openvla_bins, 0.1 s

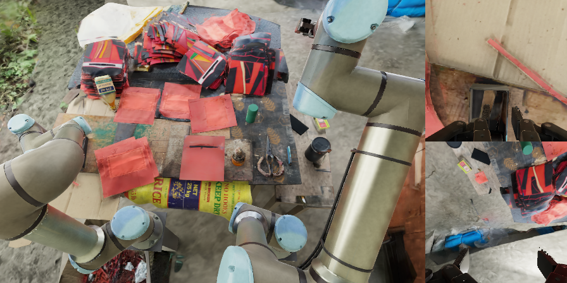R 290 -273 597, 30 -31 90, -92 -34 19, 87. L -675 84 1081, -1 47 88, -99 14 -8, 31. Camera 1054, 0 -48 -88

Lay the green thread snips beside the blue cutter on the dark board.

128 128 128 128 128 128 255 121 131 125 128 137 145 89
